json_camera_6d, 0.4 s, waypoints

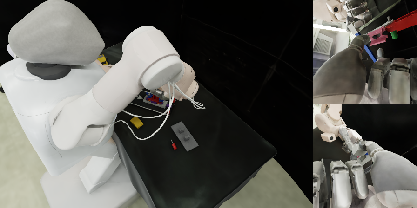R -29 -127 946, -80 -47 36, 0 -61 -79, 17, tips -42 -84 196, -41 -109 196, -22 -78 97, -3 -80 91, 16 -85 80. L -50 -150 1032, 82 42 -38, 57 -58 58, 37, tips -46 74 197, -44 120 197, -25 78 97, -3 80 93, 15 86 83. Camera 950, -1 -61 -79
{"right": {"position": [-0.029, -0.127, 0.946], "rotation": [-0.594, 0.636, -0.492, 0.004, -0.610, -0.792], "gripper": 0.017, "thumb": [-0.042, -0.084, 0.196], "index": [-0.041, -0.109, 0.196], "middle": [-0.022, -0.078, 0.097], "ring": [-0.003, -0.080, 0.091], "little": [0.016, -0.085, 0.080]}, "left": {"position": [-0.050, -0.150, 1.032], "rotation": [-0.019, 0.694, 0.720, 0.569, -0.585, 0.578], "gripper": 0.037, "thumb": [-0.046, 0.074, 0.197], "index": [-0.044, 0.120, 0.197], "middle": [-0.025, 0.078, 0.097], "ring": [-0.003, 0.080, 0.093], "little": [0.015, 0.086, 0.083]}}

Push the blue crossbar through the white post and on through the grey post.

{"right": {"position": [-0.029, -0.127, 0.946], "rotation": [-0.594, 0.636, -0.493, 0.002, -0.611, -0.791], "gripper": 0.000, "thumb": [-0.042, -0.084, 0.197], "index": [-0.041, -0.109, 0.196], "middle": [-0.022, -0.078, 0.097], "ring": [-0.003, -0.080, 0.091], "little": [0.016, -0.085, 0.080]}, "left": {"position": [-0.056, -0.142, 1.031], "rotation": [0.055, 0.543, 0.838, 0.367, -0.791, 0.489], "gripper": 0.040, "thumb": [-0.046, 0.074, 0.197], "index": [-0.044, 0.120, 0.197], "middle": [-0.025, 0.078, 0.097], "ring": [-0.003, 0.080, 0.093], "little": [0.015, 0.086, 0.083]}}
